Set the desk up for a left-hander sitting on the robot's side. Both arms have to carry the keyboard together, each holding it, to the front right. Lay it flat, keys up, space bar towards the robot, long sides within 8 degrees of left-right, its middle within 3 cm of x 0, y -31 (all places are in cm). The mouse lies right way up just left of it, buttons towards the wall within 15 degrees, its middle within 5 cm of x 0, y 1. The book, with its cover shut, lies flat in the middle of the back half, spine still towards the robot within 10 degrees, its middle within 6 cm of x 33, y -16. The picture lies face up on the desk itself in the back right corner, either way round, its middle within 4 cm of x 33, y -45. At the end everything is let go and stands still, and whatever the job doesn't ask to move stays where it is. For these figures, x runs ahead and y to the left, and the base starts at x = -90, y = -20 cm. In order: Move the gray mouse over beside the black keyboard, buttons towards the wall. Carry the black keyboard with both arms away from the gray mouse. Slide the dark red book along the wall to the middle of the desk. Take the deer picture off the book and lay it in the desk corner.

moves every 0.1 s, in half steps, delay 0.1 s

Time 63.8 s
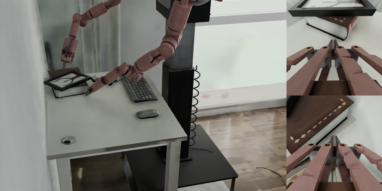C527 R383711746478582448408500539000e459615805 L428712675438563546560501580000e529625611 E500552

R506500483 L491496518e493504511
R504504491 L495502513e495510503
R505502489 L494498515e494512499
R506504485 L496502515
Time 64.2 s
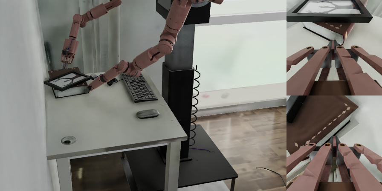C527 R384710742478582447408500539000e460617806 L426711679438562547560500580000e528624615 E500552

R506502491 L497500512e497512497
R507502498 L501500502
R510502501 L509502498499500498500
R512502501500498502500 L512502501
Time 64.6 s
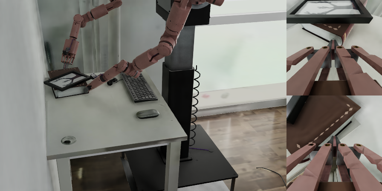C527 R385710741477582447408500539000e461619808 L425711681437563546559500580000e527626613 E500552

R517502498498498501500 L518502501495502497500
R521500497498498501500 L520502495495498495500e496516458
R520502493498498501500 L522500493497500497500
R521502489496498501500 L519502488495500497500
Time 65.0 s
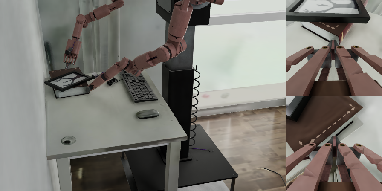C527 R389710741477581446408499538000e464621810 L429710680439566544558500581000e527629605 E500552

R517502484 L513502481495498495500
R510502478498498501500 L508500477497498495500
R504500483 L505502487
R506502483 L506502485499500498500e491502477
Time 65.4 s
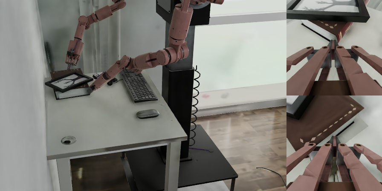C527 R392711738476579444407499537000e466622811 L431711676440569542557500582000e527631599 E500552

R508502477498498500500 L506502475497500495500e491502469
R509500473 L505502472
R508500475498498501500 L506500477499498498500
R509500473 L509502473
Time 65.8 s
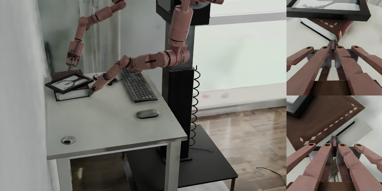C527 R393711733477579443407499536000e467623809 L432711671442571540557500582000e526632594 E500552

R509500473 L509500473499500498500
R508502475 L506502475497500497500
R509500473498498500500e508510484 L506502477
R511500474e509512482 L509502473499500498500e518508486
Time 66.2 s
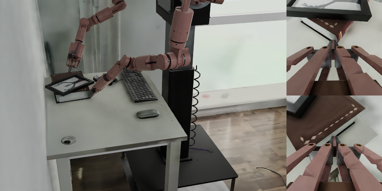C527 R395711728477578442407499536000e467624807 L434711666443572539556500583000e527632589 E500552

R509500473 L509502471e518508488
R509500473 L508502475500498498500
R508502477498498501500 L508502477
R510502478 L508500477499498498500
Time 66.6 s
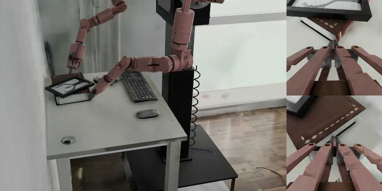C527 R397711722477578441406499535000e468625803 L435711660444573538556500583000e530634585 E500552

R510500476 L510502476
R511500474 L510502476
R513502472 L511504472
R511500474 L511502472
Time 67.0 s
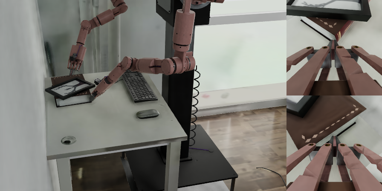C527 R399711717477577441406499535000e469626801 L437710655444574537555500583000e532634581 E500552

R507500481 L506502483499500498500e514504495
R509500482 L506502483e513504497
R512500478 L509500480
R513502474498498500500 L513502474
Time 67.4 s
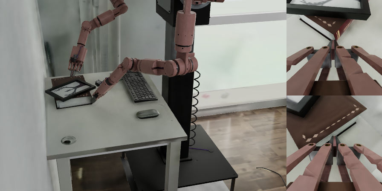C527 R401711712477577441406499535000e470627799 L440711650445575537555500583000e535635577 E500552

R513502474 L513502474
R513500474 L513502474498500500500
R509500480 L509502480
R509500480 L509502482
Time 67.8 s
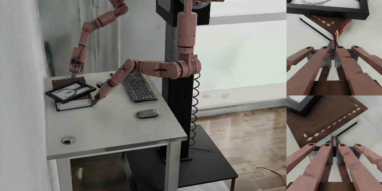C527 R403711708478577440406499534000e470627797 L442711645445575536555500583000e537635573 E500552

R512502476 L512502476
R513500474 L513502474
R513500474 L513502474499498498500
R513500474 L513502474
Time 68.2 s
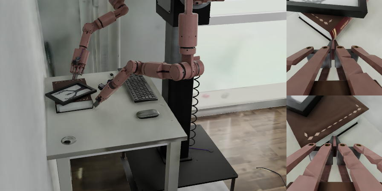C527 R406711703478577440406499534000e471628794 L444711640445576536555500583000e539635569 E500552

R509500482 L508502484
R509500482 L508502484
R512502478 L512500478
R515502475 L513502474
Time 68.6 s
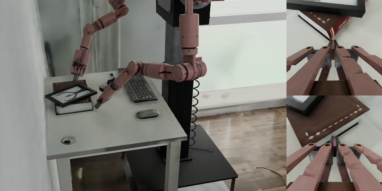C527 R408711698478577440406499534000e471628792 L446711636446576535555500584000e541634565 E500552

R515500475 L513502474
R509500480 L509502482
R509500480498500501500 L511502482
R512500476 L512502476
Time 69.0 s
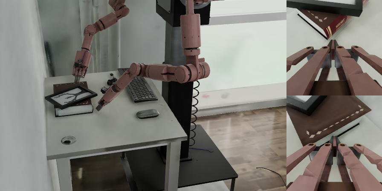C527 R410711693478577440406499534000e472628789 L448711631446576535555500584000e544633561 E500552

R515502475 L513502474
R508500485 L508502485
R504500491 L507502489
R505502489 L505500487
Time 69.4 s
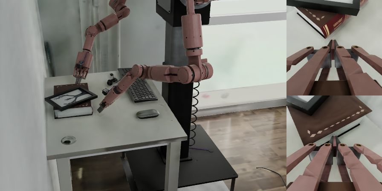C527 R412711689478576439406499534000e473629787 L451711627446576535555500584000e546632557 E500552

R501500502 L507502481
R495500519 L508502475
R493502519 L507502481
R494492515 L506492485
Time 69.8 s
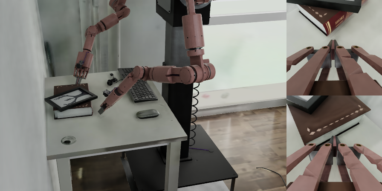C527 R413711690478576439406500534000e473629788 L452711623446576535555500584000e547631554 E500552

R497480514 L505480487
R494478515 L505478487
R494480515 L506480485
R495476511500500500538 L505478489
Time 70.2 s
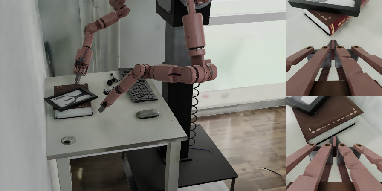C527 R412706693478576439406500533000e472629791 L453707620445576535555501584000e548629550 E500552

R499474506500500500538 L501476494
R499474506500500500529 L501474496
R497476505500500500510 L501474496
R497480505 L501478496
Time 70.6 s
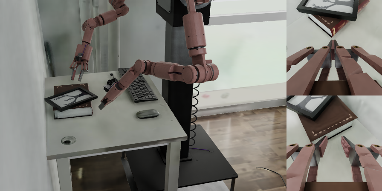C527 R411701694478576439406500533037e471628795 L454701618445576535555500584000e548628547 E500552

R497478503 L503478497
R499474506 L503476497
R499474506 L501474494
R497474505 L501474494
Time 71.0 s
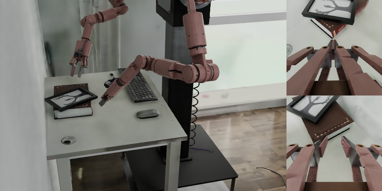C527 R411695695478576439406500533037e470627797 L454696617446576535554500584000e548626544 E500552

R497478503 L501478496
R498490501 L500490498
hold
hold
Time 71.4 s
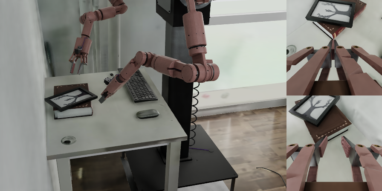C527 R411692696478576439406500533037e469626798 L454692617446576535555500584000e548625542 E500552

hold
B499505502
B498510504
B497514506
B496517507
B495518507
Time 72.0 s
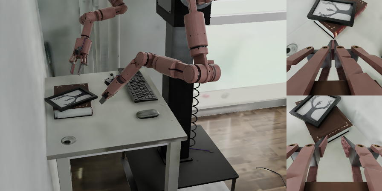C527 R411692693479576439405500533037e469626796 L456692614445576535554500584000e549625540 E500552

B495518507
B495519507
B495519508
B495519508
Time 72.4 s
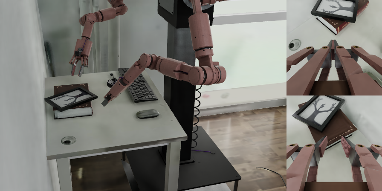C527 R414692687480576438405500531037e469626791 L459692609445576534553500585000e554625536 E500552

B498514511
B501509514
B504504517
B506501519
